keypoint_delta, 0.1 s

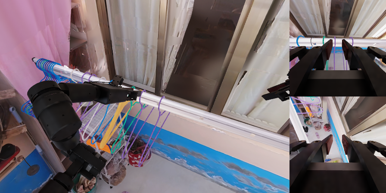R 454 420 464, -14 84 53, 72 -28 63, 28. L -40 441 495, 44 59 68, 87 -9 -48, 28. Camera 2086, 0 68 73, 100 0 0

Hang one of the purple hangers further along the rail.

R500500500504499503497501497 L523540489502521472513524472
